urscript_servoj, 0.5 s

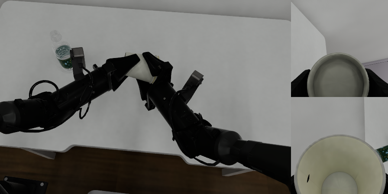R joints 53 97 -36 19 -50 99, 322 -2 222, 80 59 -14, -32 21 -92, 64. L joints -32 90 -33 17 -49 -82, 324 31 231, 68 -73 -11, -13 -27 95, 58. Camera 36 -35 694, 40 4 -92, 9 -100 0
servoj([0.9221, 1.6882, -0.6358, 0.3283, -0.8654, 1.7235]) # right
rq_move(84) # right
servoj([-0.5630, 1.5741, -0.5714, 0.2887, -0.8522, -1.4268]) # left
rq_move(100) # left

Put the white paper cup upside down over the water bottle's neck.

servoj([0.9208, 1.6876, -0.6357, 0.3285, -0.8654, 1.7219]) # right
rq_move(21) # right
servoj([-0.5638, 1.5784, -0.5721, 0.2866, -0.8551, -1.4235]) # left
rq_move(113) # left
